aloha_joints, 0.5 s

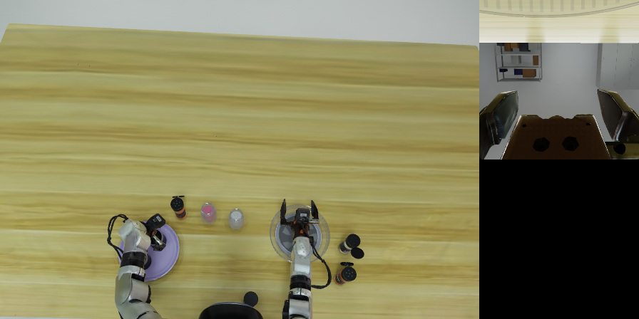R joints -24 -8 -9 44 5 -10 8, 422 -190 114, 98 1 -20, -1 100 0, 80. L joints -35 41 -23 40 13 39 -63, 301 263 56, 17 -17 -97, 65 76 -2, 80. Camera 21 -2 1218, 44 0 -90, 5 -100 2
[-0.613, 0.718, -0.397, 0.701, 0.231, 0.688, -1.103, 1.00, -0.412, -0.136, -0.153, 0.770, 0.088, -0.181, 0.135, 1.00]

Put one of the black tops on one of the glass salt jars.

[-0.611, 0.710, -0.407, 0.691, 0.232, 0.691, -1.100, 1.00, -0.412, -0.136, -0.153, 0.770, 0.088, -0.181, 0.135, 1.00]
